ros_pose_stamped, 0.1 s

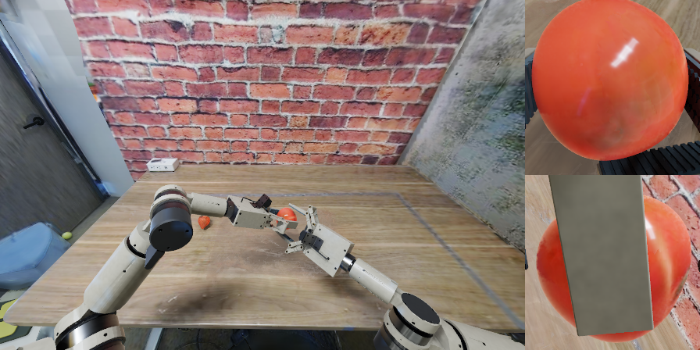R 607 -64 145, 76 65 -9, 48 -46 74, 75. L 606 -74 141, 30 -80 -52, -86 -46 22, 56. Base. Camera 254 -1 538, 82 0 -57, -1 -100 0
right_pose: {position: {x: 0.6070, y: -0.0642, z: 0.1449}, orientation: {x: 0.527, y: 0.517, z: 0.673, w: 0.046}}
right_gripper: {position: 0.0751}
left_pose: {position: {x: 0.6058, y: -0.0741, z: 0.1413}, orientation: {x: 0.775, y: -0.399, z: 0.363, w: 0.331}}
left_gripper: {position: 0.0565}
base: {forward: 0.0000, left: 0.0000, turn_left: 0.000}

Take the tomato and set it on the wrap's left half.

right_pose: {position: {x: 0.6013, y: -0.0681, z: 0.1464}, orientation: {x: 0.528, y: 0.516, z: 0.674, w: 0.046}}
right_gripper: {position: 0.0756}
left_pose: {position: {x: 0.6059, y: -0.0739, z: 0.1413}, orientation: {x: 0.775, y: -0.398, z: 0.363, w: 0.331}}
left_gripper: {position: 0.0445}
